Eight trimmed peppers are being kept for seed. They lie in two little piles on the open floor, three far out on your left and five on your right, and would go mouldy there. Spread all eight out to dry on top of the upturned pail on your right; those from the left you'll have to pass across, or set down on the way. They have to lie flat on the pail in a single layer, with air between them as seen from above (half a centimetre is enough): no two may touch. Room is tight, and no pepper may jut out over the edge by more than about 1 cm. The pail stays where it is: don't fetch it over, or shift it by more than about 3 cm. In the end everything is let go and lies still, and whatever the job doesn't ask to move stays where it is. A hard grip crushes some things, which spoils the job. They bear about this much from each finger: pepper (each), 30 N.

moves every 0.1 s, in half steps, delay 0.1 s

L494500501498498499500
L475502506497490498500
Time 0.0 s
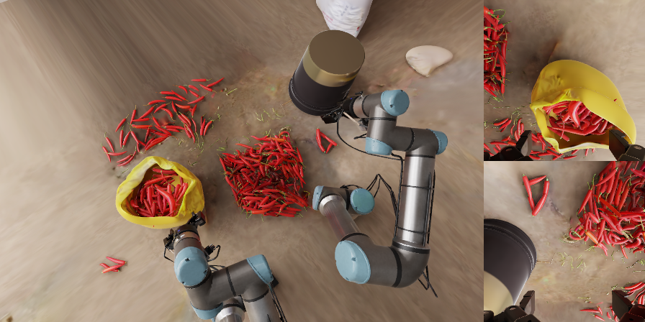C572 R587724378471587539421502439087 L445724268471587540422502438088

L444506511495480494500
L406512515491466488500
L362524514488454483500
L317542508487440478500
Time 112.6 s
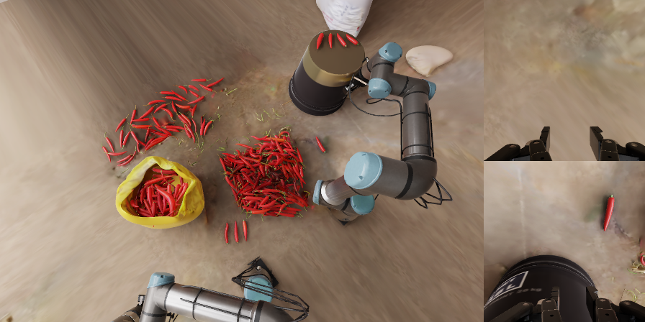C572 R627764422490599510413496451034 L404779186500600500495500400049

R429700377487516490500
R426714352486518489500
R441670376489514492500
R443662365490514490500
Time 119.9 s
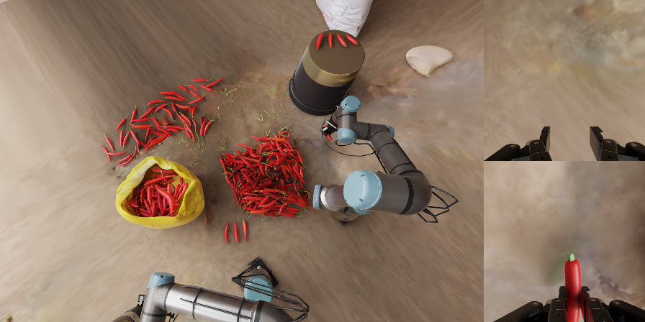C572 R617805391500600500404500472019 L404779186500600500495500400049

R576324609500536500500
R582306601503538500500
R591282595503542500500
R573324569503534500500
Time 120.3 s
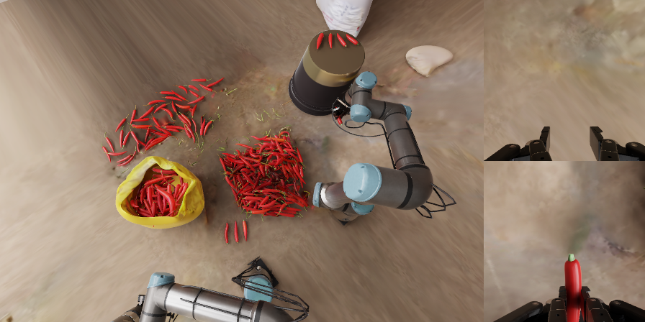C572 R626784405500600500401500487019 L404779186500600500495500400049

R573322557500534500500
R566332542500532500500
R560342533500530500500
R548372523500524500500
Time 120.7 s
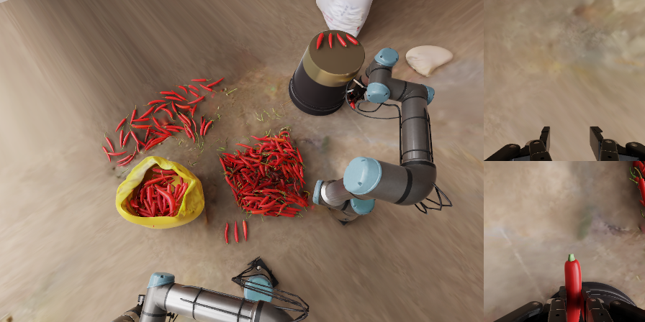C572 R635762413500600501400500501019 L404779186500600500495500400049

R532412514500516500500
R518446506500510500500
R509470502
R504484501
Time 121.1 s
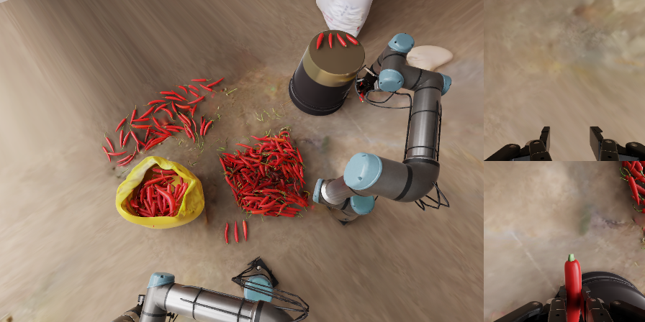C572 R639750415500600501400500509019 L404779186500600500495500400049

R503492500
R500494500
hold
hold
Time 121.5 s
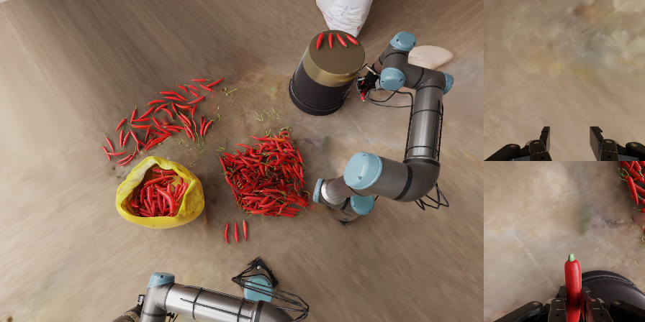C572 R640749415500600501401500510019 L404779186500600500495500400049

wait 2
R501498506
R502486527500504500500
R505470556500510500500
R507454590500516500500
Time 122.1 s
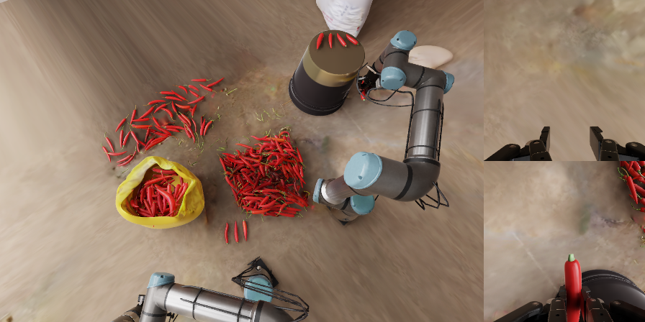C572 R640748416501600501401500511019 L404779186500600500495500400049

R507440620500524500500
R507432645500528500500
R503432662500532500500
R500436670500534500500
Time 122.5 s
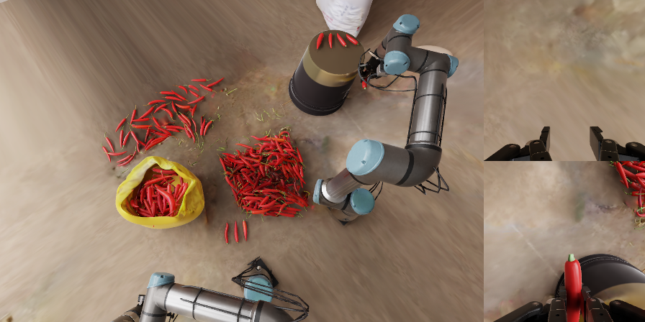C572 R641741430501600501402500520019 L404779186500600500495500400049

R496446669502534501500
R491458658502534501500
R489470642502530501500
R488480616500526500500
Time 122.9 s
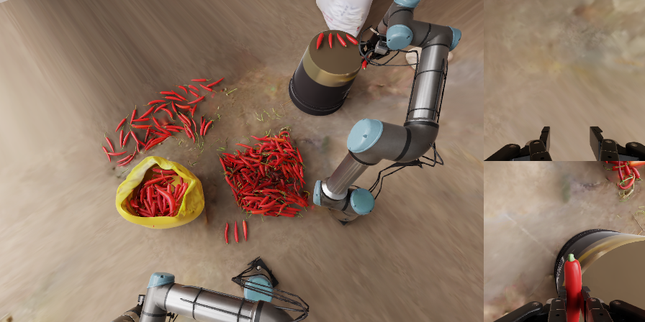C572 R641733450501600501406500533019 L404779186500600500495500400049

R488488586500520500500
R491494556500512500500
R494498531500508500500
R498502516
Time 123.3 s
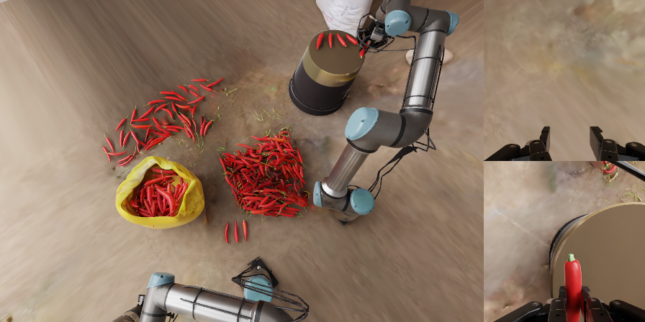C572 R640731461501600501409500542019 L404779186500600500495500400049

R498502509
R499502504
hold
hold
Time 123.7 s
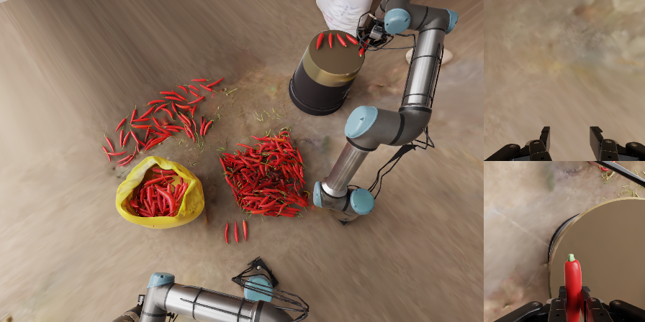C572 R639731463501600501410500543019 L404779186500600500495500400049

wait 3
R498512499500496500500
R498522496500494500500
R496532495500492500500
R496536495500492500500
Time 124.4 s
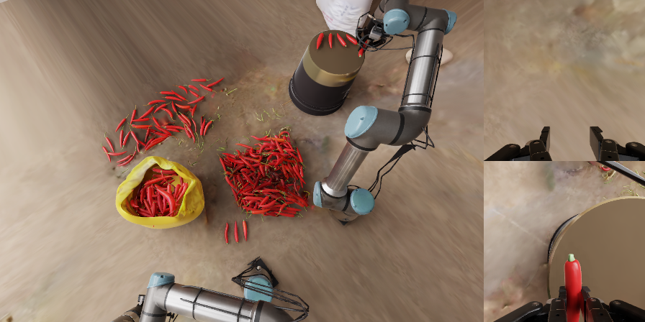C572 R639733463501600501409500542019 L404779186500600500495500400049

R496538495501494498500
R498540496
R498542496
R500542497
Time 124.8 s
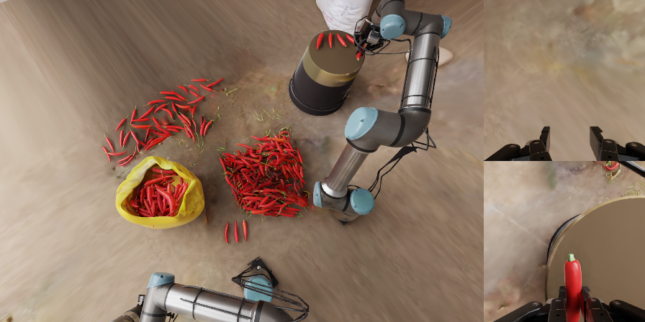C572 R639738462501600501408500540019 L404779186500600500495500400049

R498542499
R498542499
R498536499
R501530498
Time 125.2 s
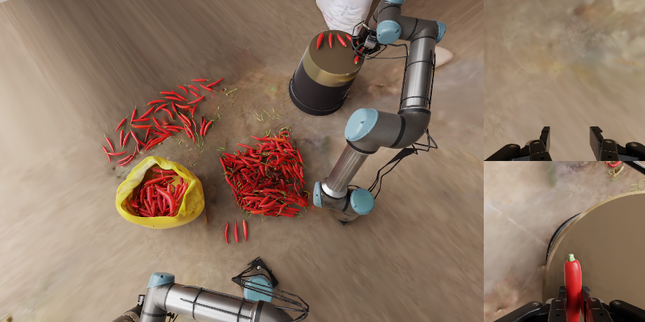C572 R639743462501600501408501540019 L404779186500600500495500400049

R501520498500500500508
R501510498500500500508
R501504498500500500508
R501500498502500501508
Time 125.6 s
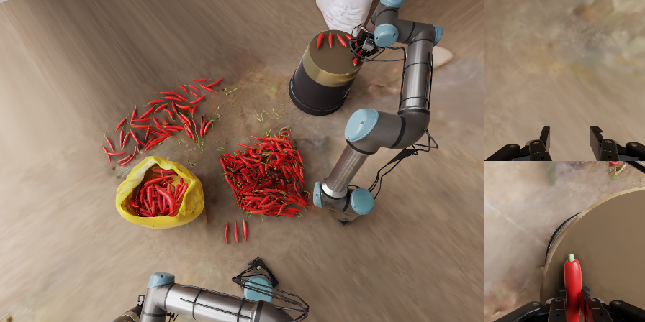C572 R639747462501600501408501540022 L404779186500600500495500400049

hold
hold
hold
hold
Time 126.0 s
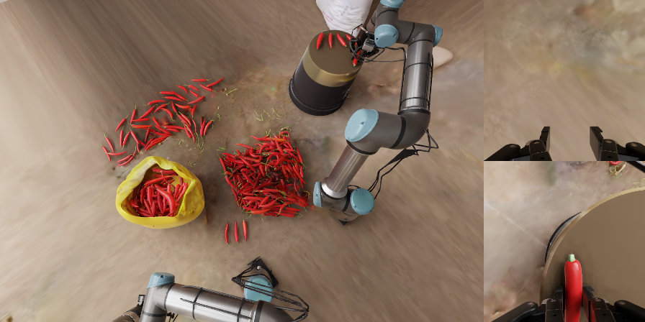C572 R639747462501600501408500539027 L404779186500600500495500400049

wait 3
R500490500
R500480500
R500470500
R499462502
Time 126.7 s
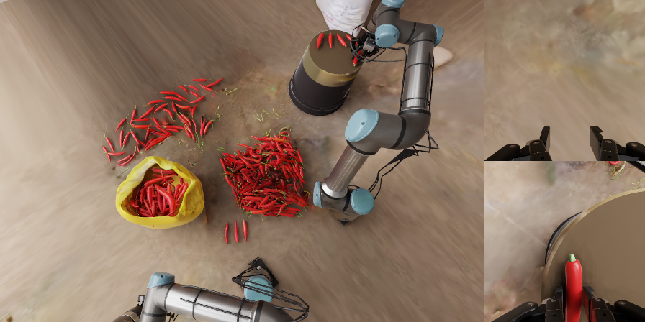C572 R639745462501600502408500540027 L404779186500600500495500400049

R499462502
R497462500
R496462499498500499508
R494462498498500499508
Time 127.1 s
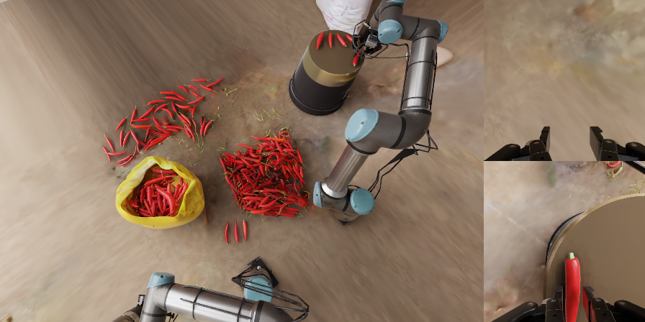C572 R639740462501600502408500540027 L404779186500600500495500400049

R491462496498500499508
R489462494498500499508
R486462495
R486462495
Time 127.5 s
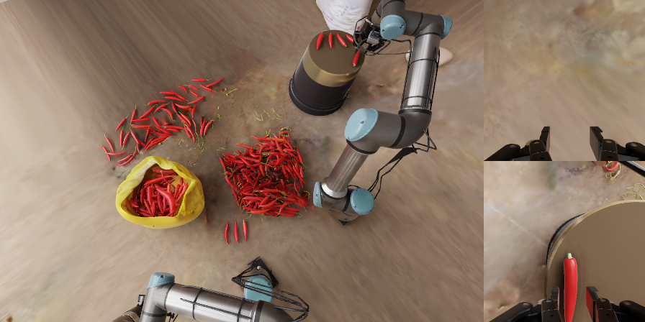C572 R638735461501600502408500540035 L404779186500600500495500400049

R485462494
R485464494
R483464492
R483464492
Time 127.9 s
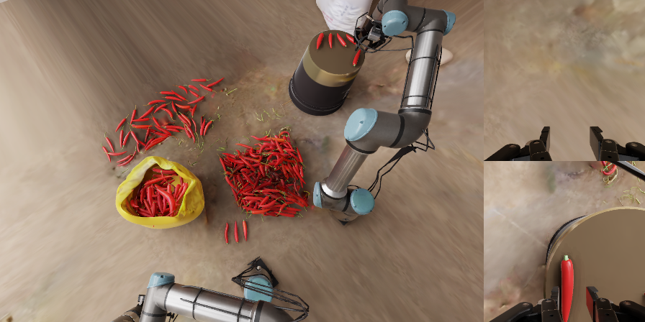C572 R636730460501600502408500540035 L404779186500600500495500400049

R486474495
R491484496
R494492498
hold
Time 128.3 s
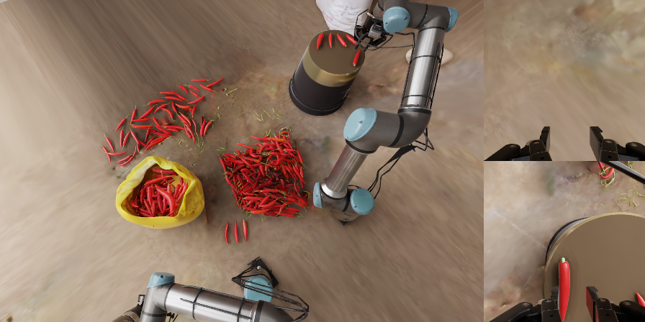C572 R635727460501600502408500540035 L404779186500600500495500400049

hold
hold
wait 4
R490504500
R460512500500498500500
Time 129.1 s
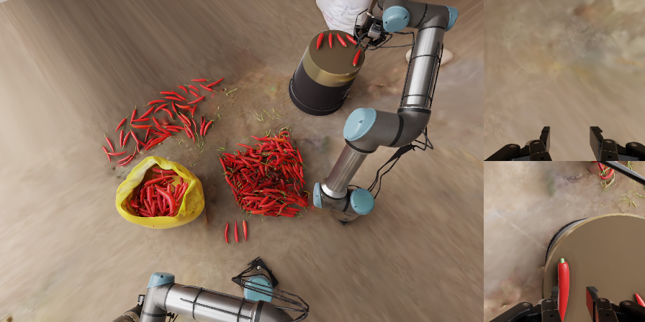C572 R634726460501600501408501540035 L404779186500600500495500400049

R413526500500494500500
R351542496502492501500
R288560484502488501500
R225576464502486501500
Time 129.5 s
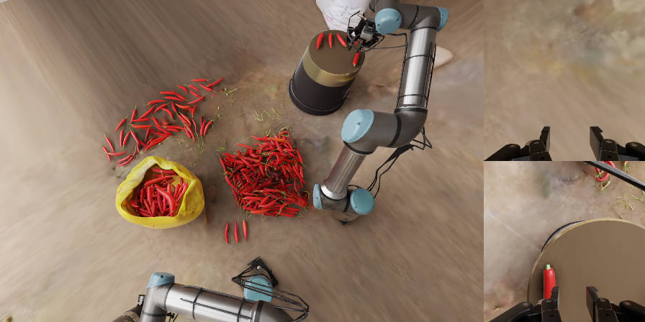C572 R625730460501600501407501538035 L404779186500600500495500400049

R272562464502488501500
R231576439499486502500
R302556447499490502500
R250574413499488502500
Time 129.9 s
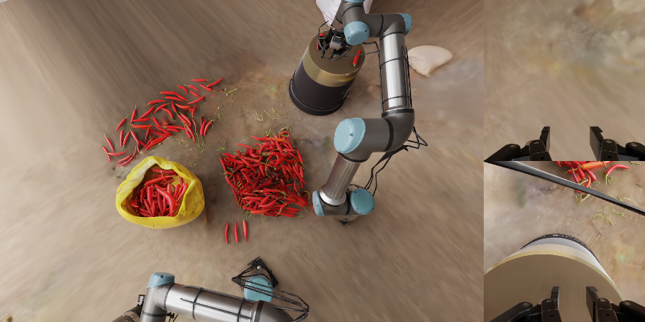C572 R595738456501600501406500533035 L404779186500600500495500400049

R309556428502490501500
R250578383502486501500
R307560404502490501500
R251584349500486500500
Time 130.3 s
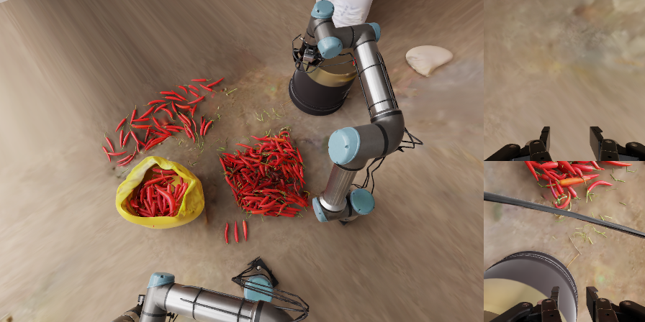C572 R568747446500600501404500528035 L404779186500600500495500400049

R308564376500490500500
R259588315500486500500
R317568351500488500500
R277592281499484502500
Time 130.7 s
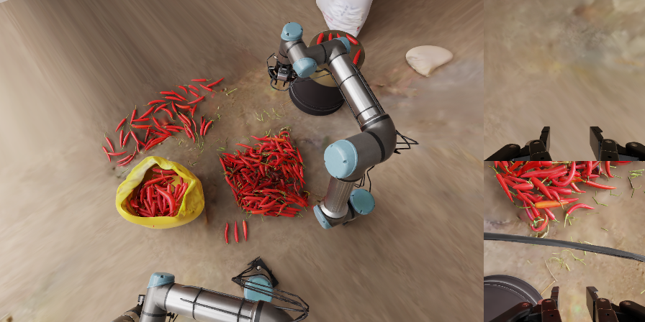C572 R542756430500600501403500523035 L404779186500600500495500400049

R332570324500488503500
R303594253500484503500
R352570304500488503500
R334592231500484500500
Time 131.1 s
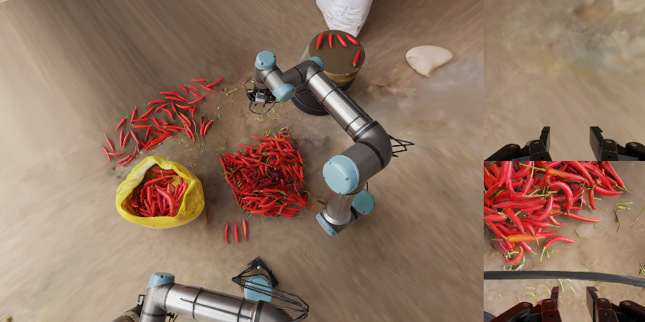C572 R518766406500600501402500517035 L404779186500600500495500400049

R378570289500488500500
R369592217500484500500
R408570279500488500500
R408588212500484500500
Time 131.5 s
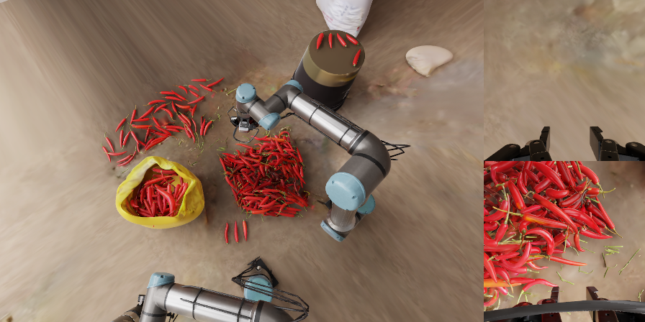C572 R500777378500600500401500512035 L404779186500600500495500400049

R438566279500488500500
R446584218500486500500
R466562282500490500500
R480578230500486500500
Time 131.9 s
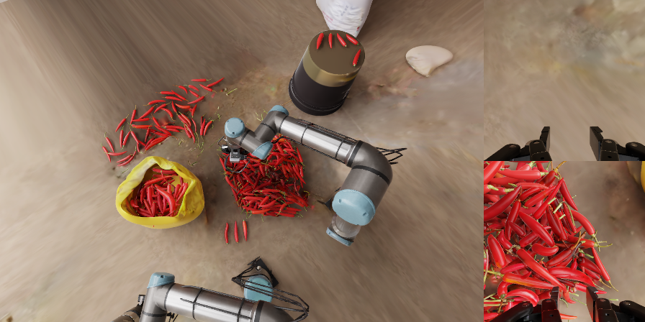C572 R491786347500600500400500506035 L404779186500600500495500400049

R492558294499490502500
R507572250499488502500
R528578226499486502500
R528564276499488502500
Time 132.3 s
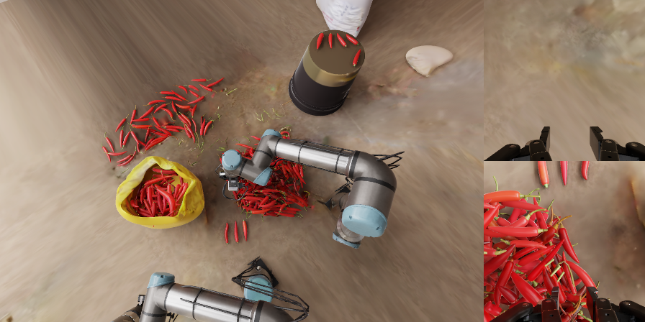C572 R489795319501600500400501501035 L404779186500600500495500400049

R548566266500488500500
R561564278500488500500
R569560287500488500500
R569554314500490500500
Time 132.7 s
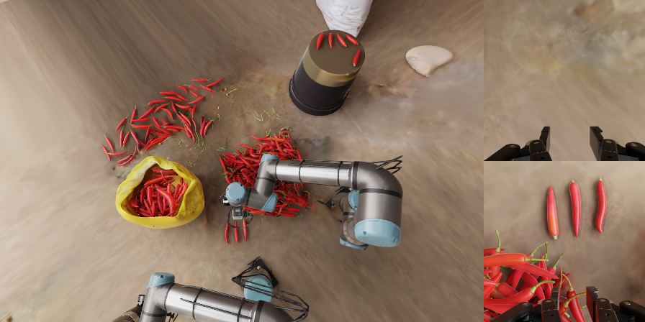C572 R494803290501600500400501496035 L404779186500600500495500400049

R557540360500492500500
R540524410
R526514449
R514506475
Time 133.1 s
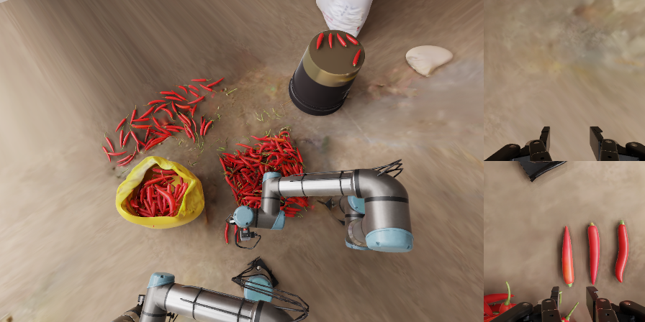C572 R501809271501600500400501492035 L404779186500600500495500400049

R507502488
R504498495
hold
hold
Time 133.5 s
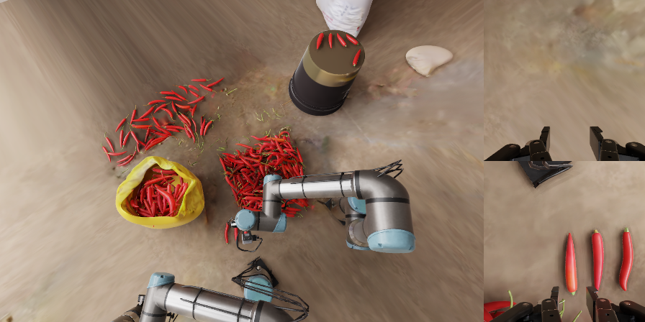C572 R502810269501600500400501492035 L404779186500600500495500400049

hold
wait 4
R498512496
R499522492500498500500
R501532486
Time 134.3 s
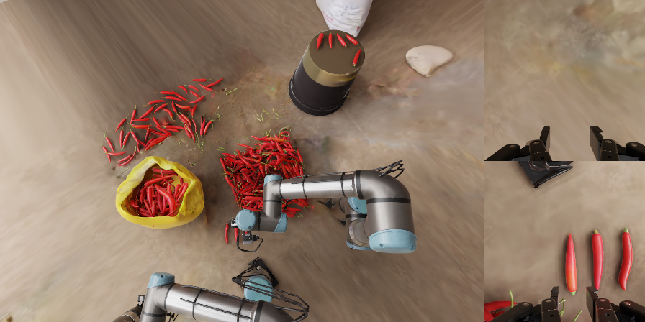C572 R502809269500600500400500492035 L404779186500600500495500400049

R502540481500496500500
R502544481
R500546480
R502546481500496500500
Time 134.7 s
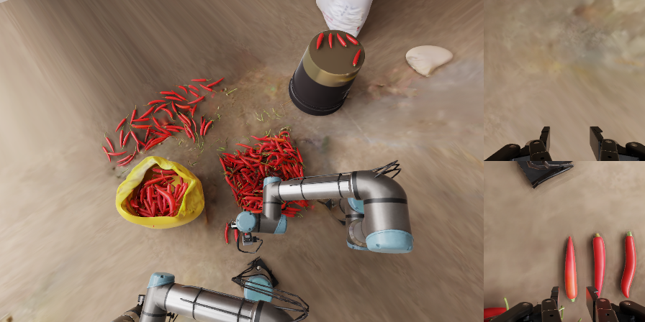C572 R502813267500600500400500490035 L404779186500600500495500400049

R502548481
R503548482
R502548484
R501550488
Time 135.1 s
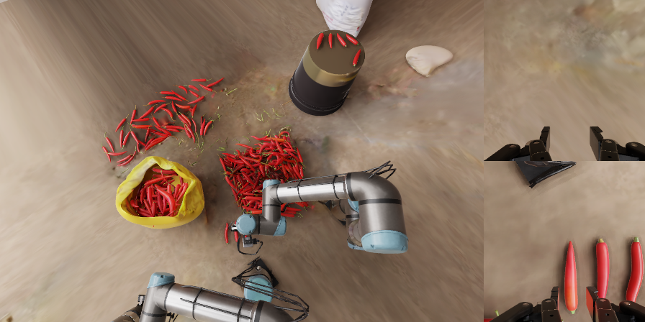C572 R502819265500600500401500489035 L404779186500600500495500400049

R502550491
R502550494
R501550496
R501544498
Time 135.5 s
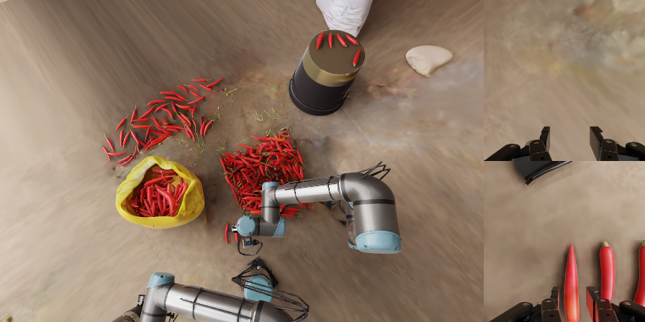C572 R502824264500600500401500489035 L404779186500600500495500400049

R501540498
R501528498500498500482
R501520498500498500482
R501512498500498500482
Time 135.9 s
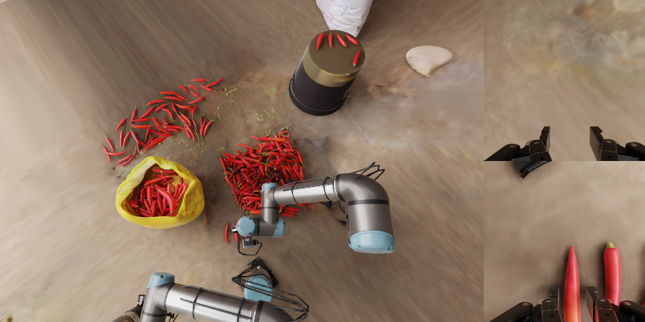C572 R502828264500600500401500489034 L404779186500600500495500400049

R501508498
R501506498
R501504498
hold
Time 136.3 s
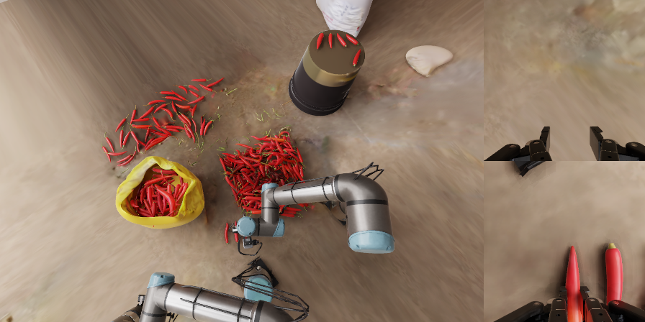C572 R502829264500600500401500488017 L404779186500600500495500400049

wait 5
R500488500
R500478500
R502466501
R499454502
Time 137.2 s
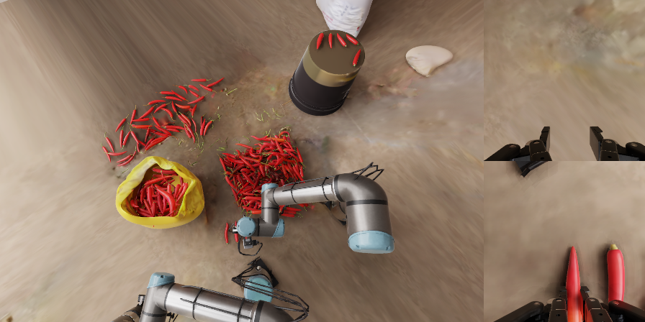C572 R503829264500600500401500488017 L404779186500600500495500400049

R497448500
R497448500
R497446500
R497446500
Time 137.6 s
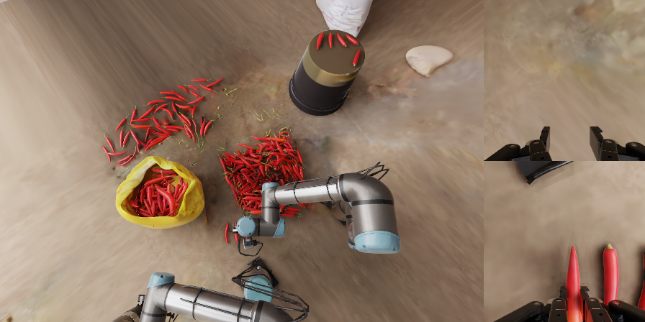C572 R503824264500600500401500488017 L404779186500600500495500400049

R497446500
R497446500
R497458500
R497468500
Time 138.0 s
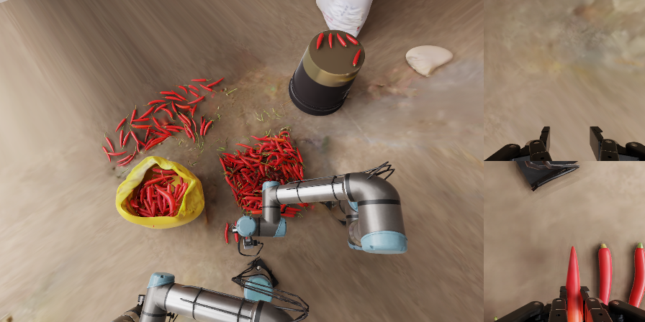C572 R503818264500600500401500488017 L404779186500600500495500400049

R497480500
R497486500
R497490500
R497492500
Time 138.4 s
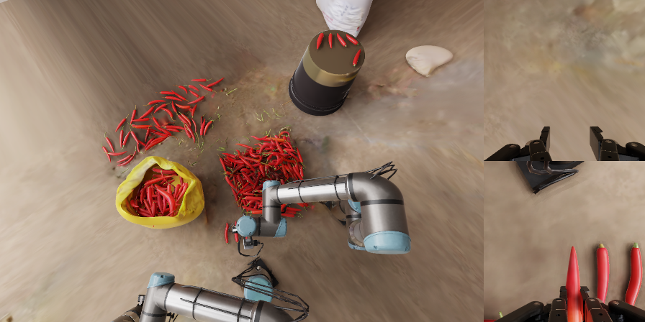C572 R503816263500600500401500488017 L404779186500600500495500400049

R497494500
R499496502
hold
hold
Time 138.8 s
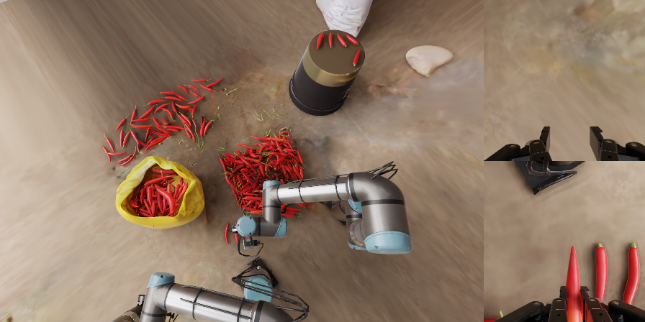C572 R502815263500600500401500488017 L404779186500600500495500400049

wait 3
R497500508
R484492528
R466482562
R444466605
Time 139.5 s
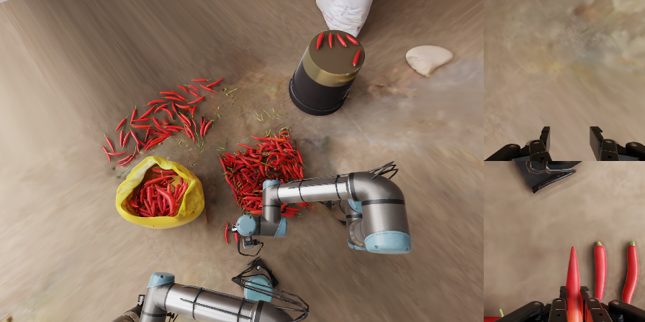C572 R502815265500600500401500488017 L404779186500600500495500400049

R425452657
R416436709
R414420763501498498500
R436436717
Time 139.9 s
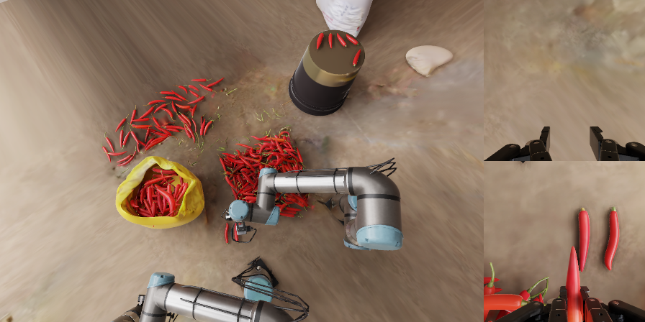C572 R493809282500600500401500488017 L404779186500600500495500400049

R445424754
R466444689
R475428744
R495408801498498499500
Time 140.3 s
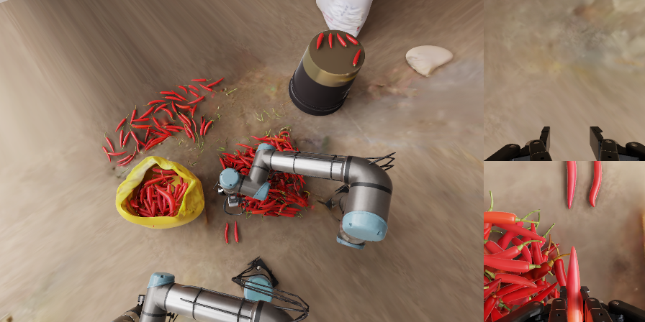C572 R486800310500600500401500487017 L404779186500600500495500400049

R502424754
R530406807
R532430728
R565410783500498500500
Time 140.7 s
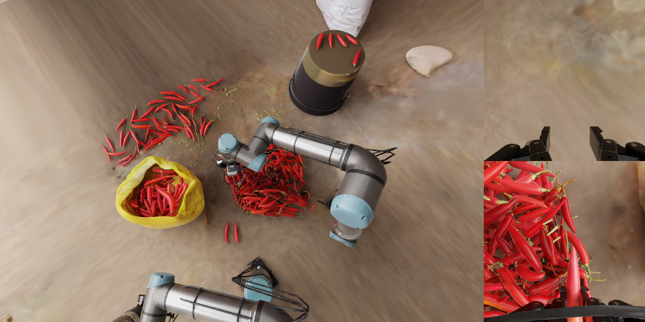C572 R486790343500600500401500487017 L404779186500600500495500400049

R556432716
R597410775
R582430711
R631408765500496500500
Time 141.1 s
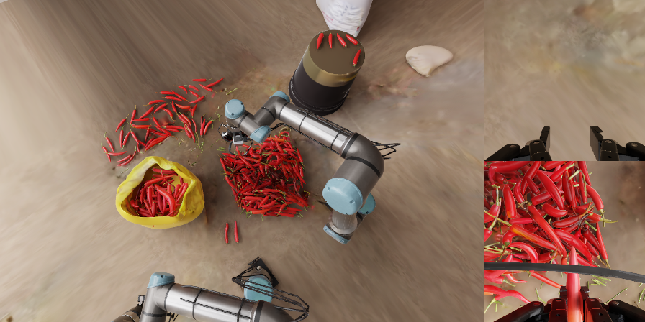C572 R493780373500600500401500486017 L404779186500600500495500400049

R608428703
R660406750
R630428690
R687408727
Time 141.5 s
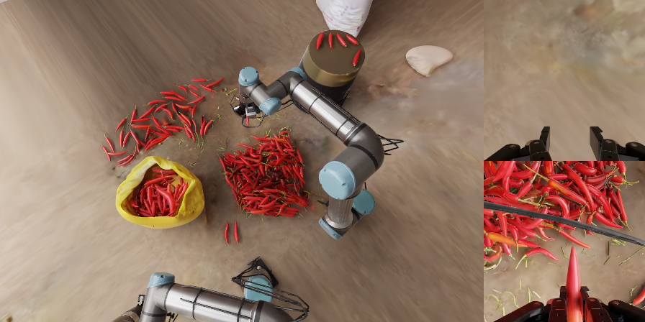C572 R507770401500600500401500485017 L404779186500600500495500400049

R649430671
R709410701
R665432651
R722412674498498499500
